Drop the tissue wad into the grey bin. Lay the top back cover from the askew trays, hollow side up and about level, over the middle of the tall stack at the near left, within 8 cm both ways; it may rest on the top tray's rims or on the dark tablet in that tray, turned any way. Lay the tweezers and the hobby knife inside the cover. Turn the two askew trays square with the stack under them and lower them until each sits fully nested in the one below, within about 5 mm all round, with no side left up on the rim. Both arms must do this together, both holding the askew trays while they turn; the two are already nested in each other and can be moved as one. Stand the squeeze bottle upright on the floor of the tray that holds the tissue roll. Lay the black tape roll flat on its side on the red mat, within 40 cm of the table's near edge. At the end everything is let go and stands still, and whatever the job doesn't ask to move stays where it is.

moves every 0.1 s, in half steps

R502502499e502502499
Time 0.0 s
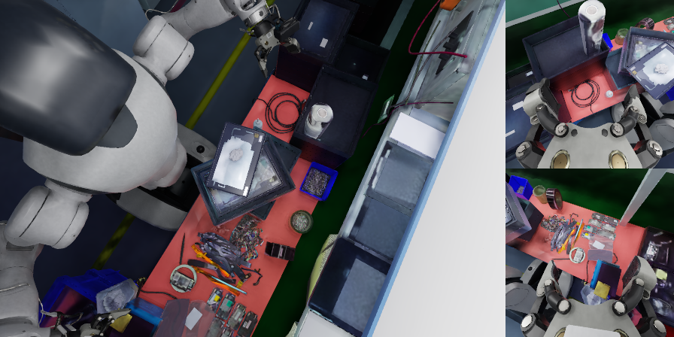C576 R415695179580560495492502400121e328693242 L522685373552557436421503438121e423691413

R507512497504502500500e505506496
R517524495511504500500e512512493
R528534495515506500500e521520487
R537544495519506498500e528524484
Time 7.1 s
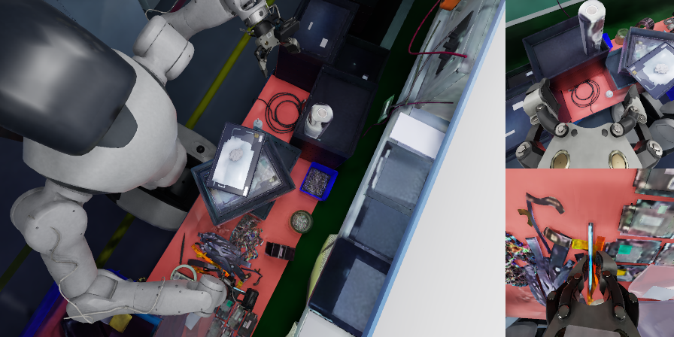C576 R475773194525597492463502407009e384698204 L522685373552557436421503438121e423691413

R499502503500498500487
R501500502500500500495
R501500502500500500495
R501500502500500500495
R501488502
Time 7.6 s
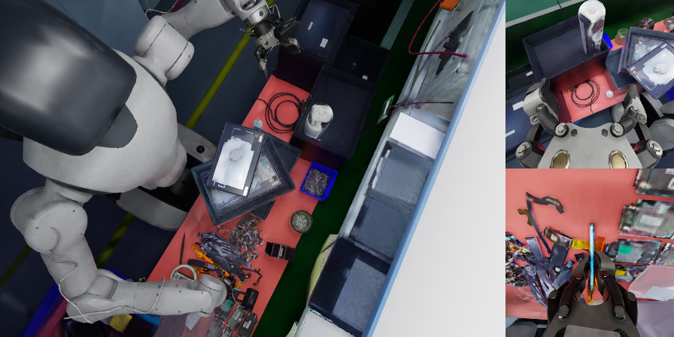C576 R474773194525597492464502407006e384698204 L522685373552557436421503438121e423691413

R500476500
R501468497
R502468495
R502468495
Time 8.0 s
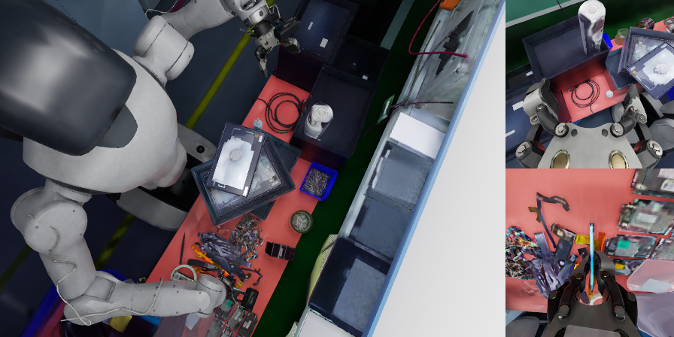C576 R474768195524597493464502407006e383697203 L522685373552557436421503438121e423691413

R502466495e498478479
R503464492e499474477
R502468490
R501480493
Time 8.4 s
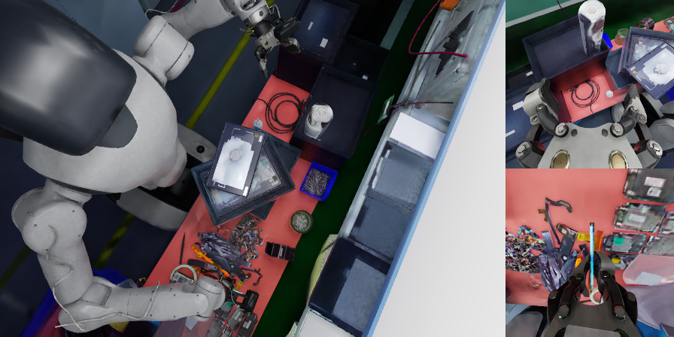C576 R474763195525597493464502407006e383694200 L522685373552557436421503438121e423691413

R501492497
R501496497
R501496497
R501496497
hold
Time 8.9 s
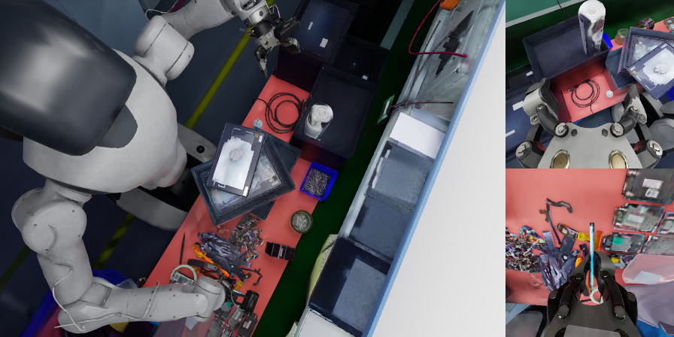C576 R475762194525597492464502407006e384693200 L522685373552557436421503438121e423691413

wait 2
R515490515503494497495e508498499
R551460563508478492495e532494497
R590416625512458486495e563486495
R613376678514438481495e591474494
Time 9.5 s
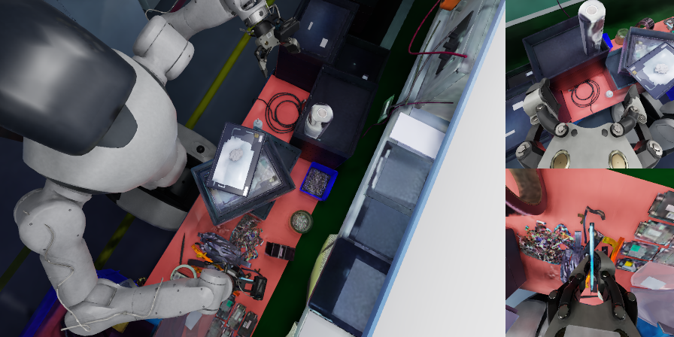C576 R485752211530595504483510402006e391691199 L522685373552557436421503438121e423691413

R602352704508424479495e606456494
R569346708501418482495e611440496
R531358691492418486495e606428498
R502384653485426489495e592424502
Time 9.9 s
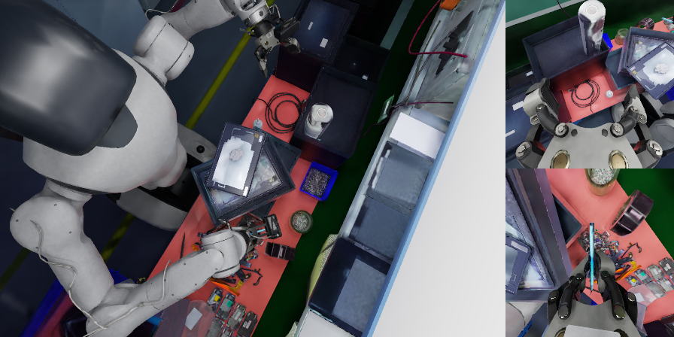C576 R496725249531592522537510408006e410680198 L522685373552557436421503438121e423691413

R484418611484442494495e569434503
R486452565488464497495e543456503
R494480527495484498495e519480503
R499496507
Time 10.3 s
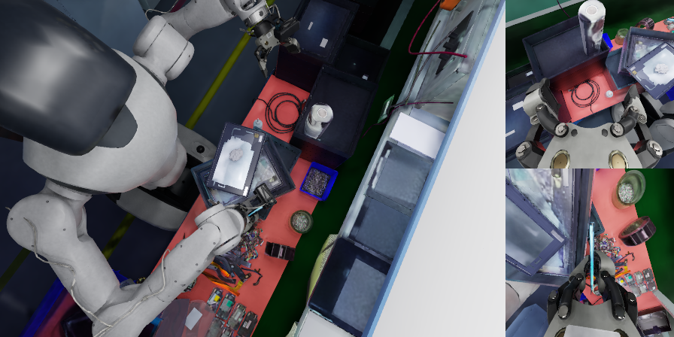C576 R495716260528593523557503418006e419672199 L522685373552557436421503438121e423691413

hold
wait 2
R503498518500494500495e513494505
R512494564502474499495e541474520
R519488622504452498495e577448539
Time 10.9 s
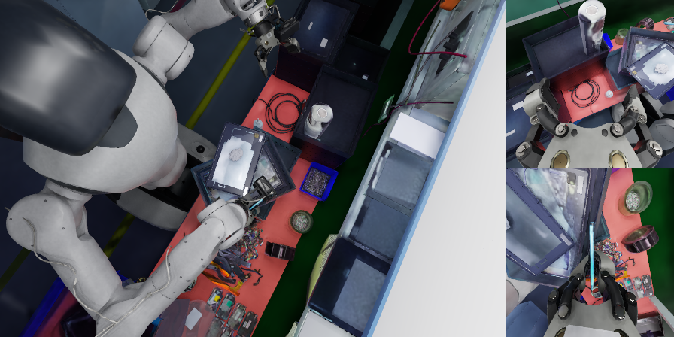C576 R496716268525593528566505425006e423668201 L522685373552557436421503438121e423691413

R513484658502436499495e599420560
R500488663499432503495e604398580
R490496644493436505495e593388591
R488504609491448504495e573390595
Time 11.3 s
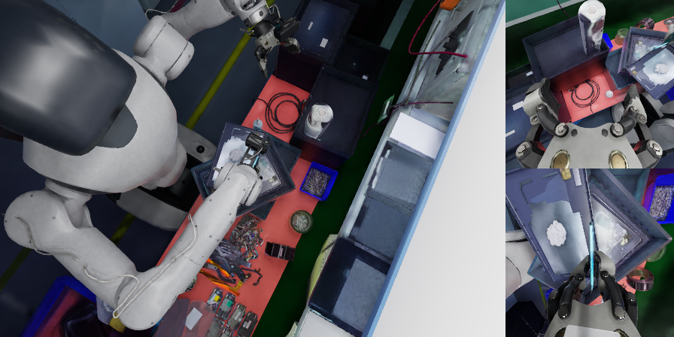C576 R495715299507593537592509462006e441651215 L522685373552557436421503438121e423691413

R491506576491462504495e549408584
R497506538490478502495e527440558
R502502514493492499495e512474528
hold
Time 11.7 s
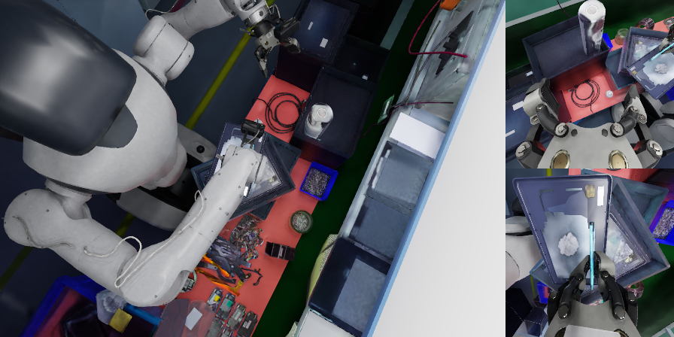C576 R494715306501594533596509474006e446640225 L522685373552557436421503438121e423691413

hold
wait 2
R502512504502500499495
R502524506504498498495
R500532504504498498495
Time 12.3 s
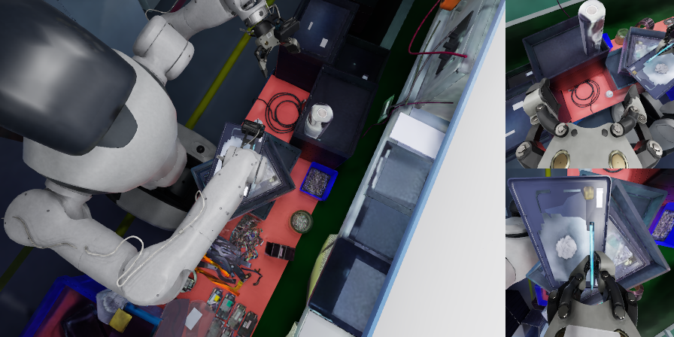C576 R495718307502594534596507475006e447641225 L522685373552557436421503438121e423691413

R499532503
R498530501
R498530501
R499520503
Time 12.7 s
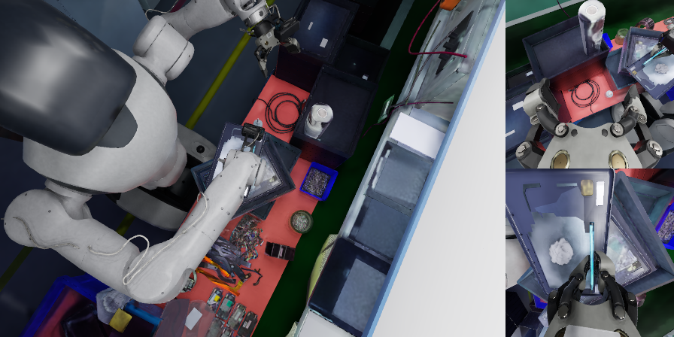C576 R495723307502594535597507475006e447644225 L522685373552557436421503438121e423691413

R499510503503500501515
R499502503502500499515
R497502499500500500512
hold
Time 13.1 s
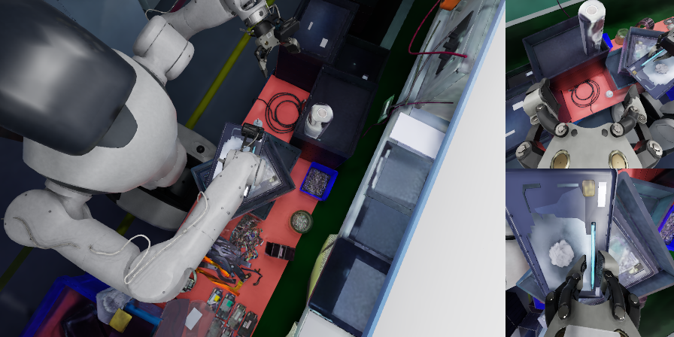C576 R495724308502594535597507475019e447645225 L522685373552557436421503438121e423691413

hold
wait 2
R500488500
R500476500
R503468501
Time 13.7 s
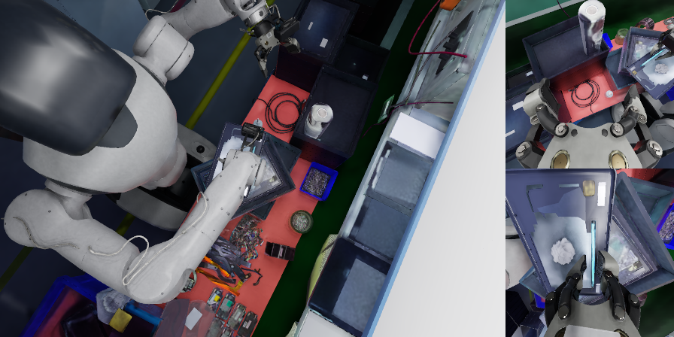C576 R495722307502594535596508475019e447644225 L522685373552557436421503438121e423691413

R503474501
R501474502502500499520
R501470502502500499520
R503478501500498500514
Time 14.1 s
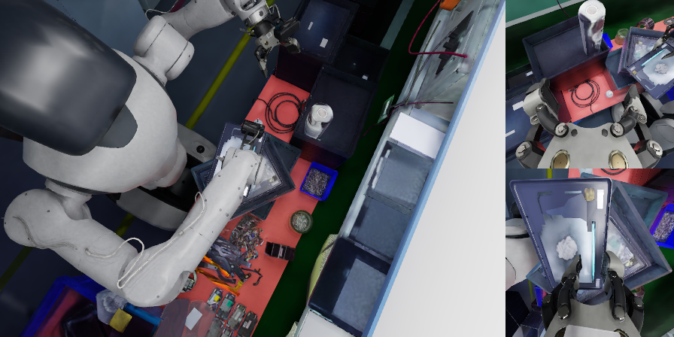C576 R495717307502593536596508475037e446642224 L522685373552557436421503438121e423691413

R503478501499498498523
R501474502499500498521
R499478503502500499513
R501490502
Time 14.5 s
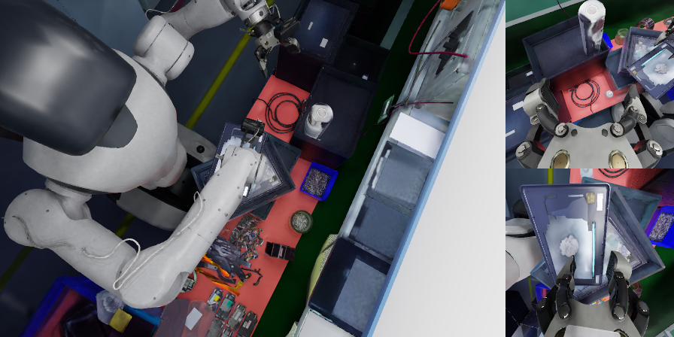C576 R495714307502593536596508475059e446640224 L522685373552557436421503438121e423691413

hold
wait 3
R498496505500502500500e502494504
R492490517502510504500e502484510
R487486530502520506500e503472518
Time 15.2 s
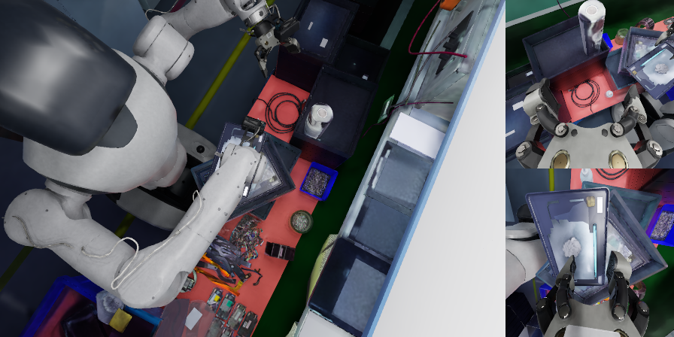C576 R494712309502593537595510469059e446638225 L522685373552557436421503438121e423691413

R479486537501526508500e504462524
R474488535498534512500e503452532
R473492529494540511500e502446536
R473498518489542511500e499444539
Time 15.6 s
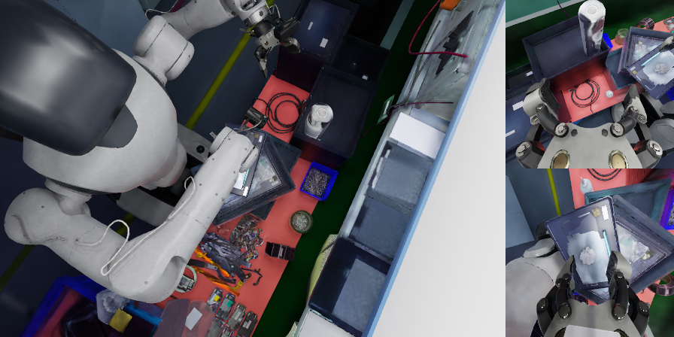C576 R489710316504593536581518444059e446629230 L522685373552557436421503438121e423691413

R473504503485542511500e498446540
R476510491482540508500e495452539
R480512483480534504500e495460535
R483510481482526503500e495468528
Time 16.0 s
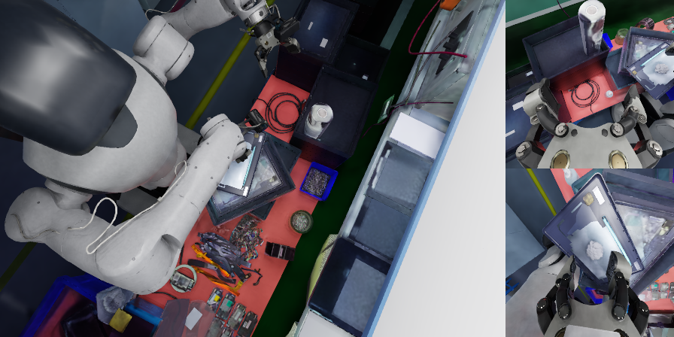C576 R483711314507597524561515422059e446620237 L522685373552557436421503438121e423691413

R489506485488516503500e497480519
R497504493494506501500e498490510
R498502496
hold
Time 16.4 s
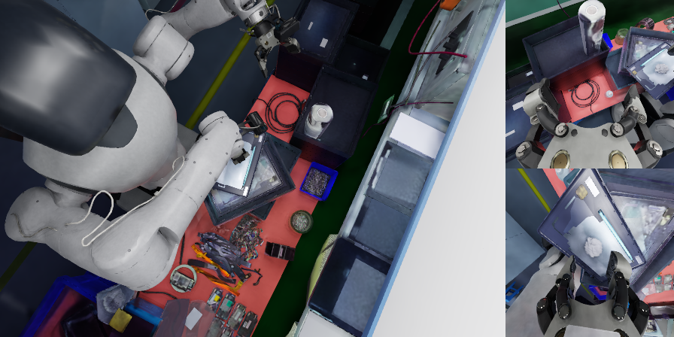C576 R482712313507598520558512419059e445618239 L522685373552557436421503438121e423691413

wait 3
R500514500500500500506
R500526500500500500506
R497532499
R498530501
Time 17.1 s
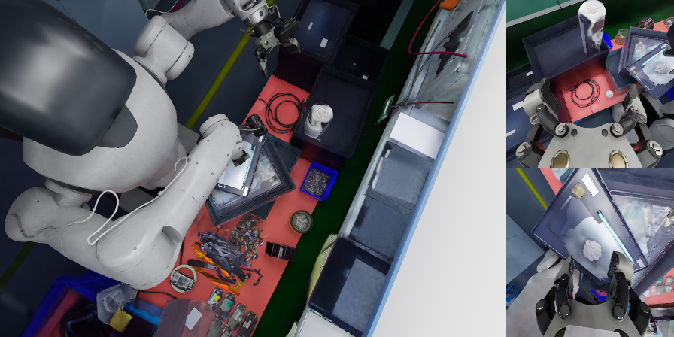C576 R483716313507598520557512419064e446620239 L522685373552557436421503438121e423691413

R498530501
R498530501
R500532500e511532495
R500530500e510532493
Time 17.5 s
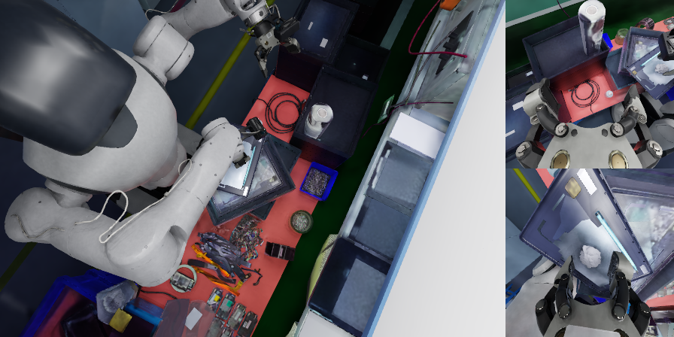C576 R483722313508598519558511419064e448624240 L522685373552557436421503438121e423691413

R496518502501500502465
R500504500500500500465
R500500500500500500476
R500500500500500500494
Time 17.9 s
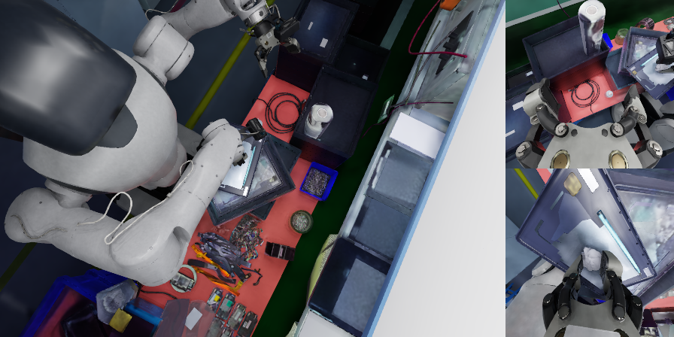C576 R482723313507598519558512419031e448626239 L522685373552557436421503438121e423691413

hold
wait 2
R500488500
R500476500
R503468501
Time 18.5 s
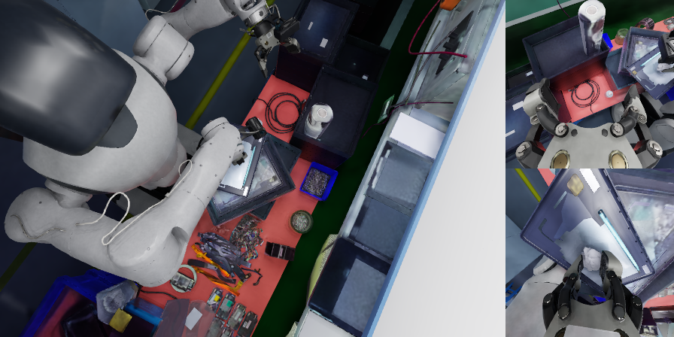C576 R482720313507598519558512419030e448625239 L522685373552557436421503438121e423691413

R502468499
R502480499
R502478499
R502472499e495498489
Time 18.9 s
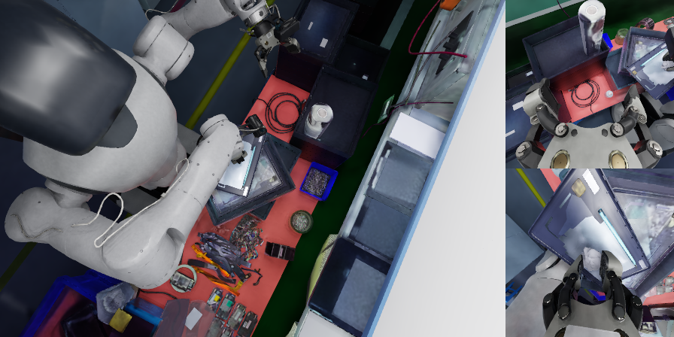C576 R482716313507598519558511419030e447622238 L522685373552557436421503438121e423691413

R503466501e495496487
R501468502
R502482499
R502492499
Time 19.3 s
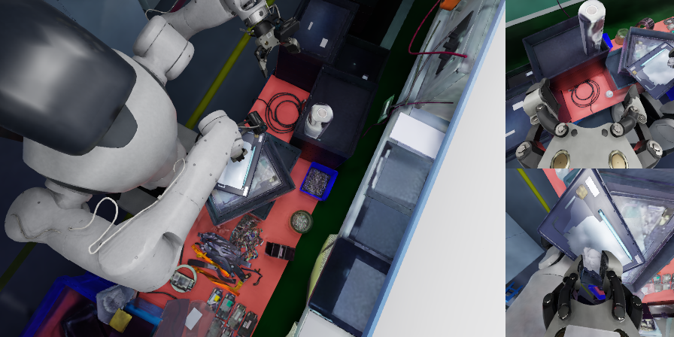C576 R482711313507598519558512419030e446621237 L522685373552557436421503438121e423691413

hold
hold
R499502468496500500500e490486487
R489510387482496503500e467454464
R468512292469494509500e434418441
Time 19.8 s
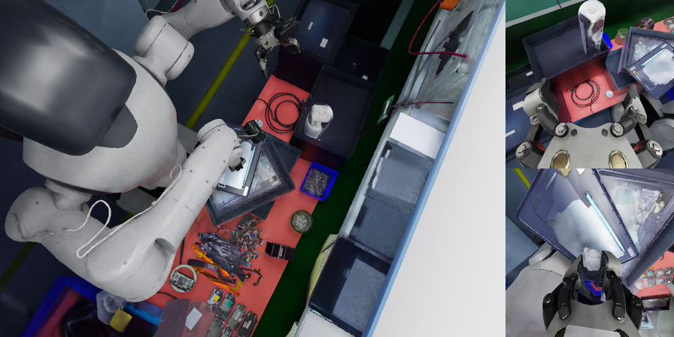C576 R480713299504599512560507421030e441616233 L522685373552557436421503438121e423691413

R439498235464500518500e400396428
R409478241470506521500e380398432
R400470297483510520500e383418445
R423474376493508514500e415450464
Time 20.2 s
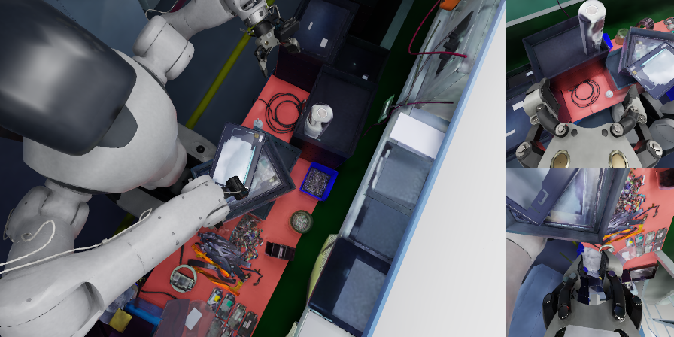C576 R463710255490599495558502419030e423599222 L522685373552557436421503438121e423691413

R465486450498504505500e459478485
R493494488
hold
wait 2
R499502494e497500499
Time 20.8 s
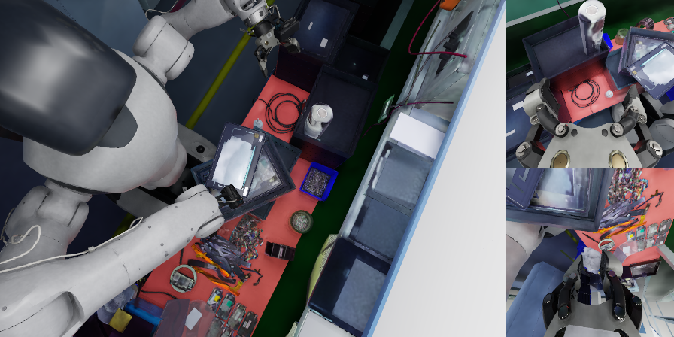C576 R460709251488599495558503418030e418597220 L522685373552557436421503438121e423691413

R499510477497504499500e496500495
R496518450496508500500e492500491
R489526424494512501500e486500487
R480532402492516501500e482500484
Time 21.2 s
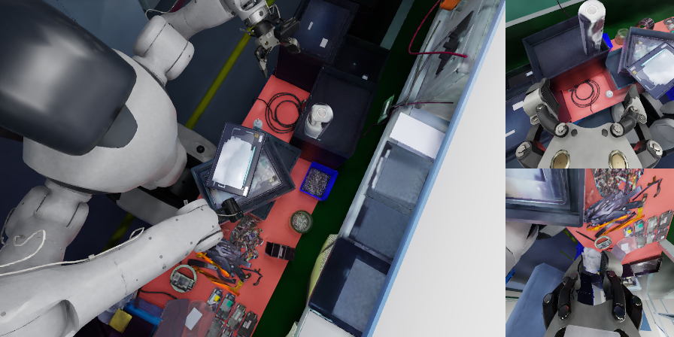C576 R459713240488599492553500415030e416597218 L522685373552557436421503438121e423691413

R467538386490518502500e478502479
R450540373489520505500e475502476
R433542368490522507500e472502475
R415544367490522507500e469504472
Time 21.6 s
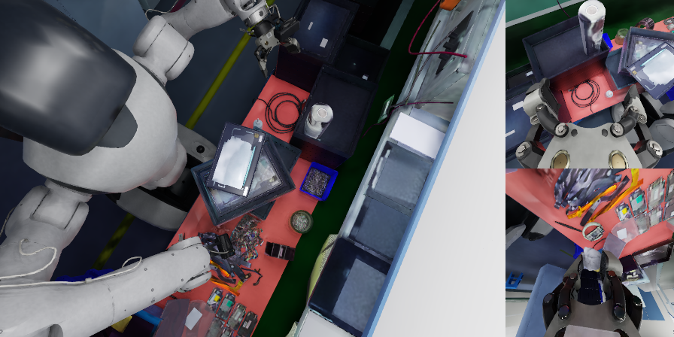C576 R448721215484598487541494409030e411598214 L522685373552557436421503438121e423691413

R392544370491522510500e464504472
R374542382494524511500e462506473
R359540395497524512500e460506473
R348536413499524513500e460506473
